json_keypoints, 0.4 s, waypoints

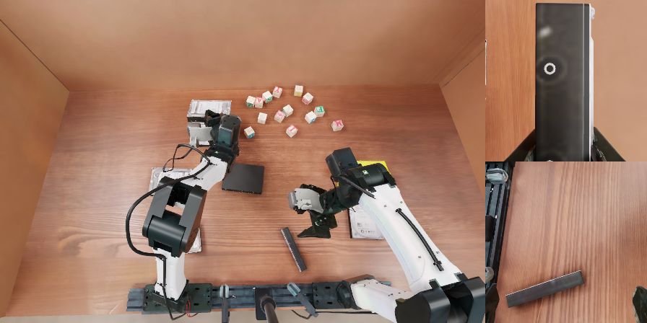R 200 -98 174, -19 60 -77, 98 5 -21, 91. L 553 162 136, 86 39 -32, 35 -2 93, 26. Camera 74 56 881, 38 0 -92, -1 -100 0
{"right": {"points": [223.6, -169.9, 266.8, 146.2, -100.3, 185.3, 254.3, -94.8, 162.5]}, "left": {"points": [449.0, 116.0, 174.8, 560.8, 161.9, 157.6, 544.7, 162.7, 114.9]}}

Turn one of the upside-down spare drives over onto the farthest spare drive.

{"right": {"points": [223.4, -169.9, 266.8, 146.0, -100.3, 185.3, 254.5, -94.8, 162.5]}, "left": {"points": [445.9, 120.2, 146.9, 551.4, 167.5, 113.4, 543.5, 167.8, 95.0]}}
